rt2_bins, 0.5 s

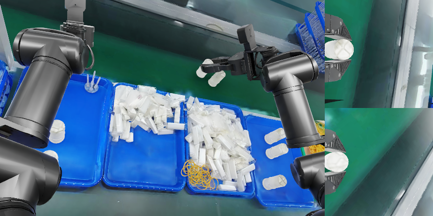R 640 -318 55, 49 30 -82, 53 -85 1, 38. L 750 149 51, 73 -3 -68, -4 -100 1, 38. Camera 149 212 704, 40 -39 -83, -18 -92 35

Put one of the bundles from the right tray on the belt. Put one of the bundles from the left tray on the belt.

0 129 128 99 128 128 128 255 127 128 101 128 128 128 255
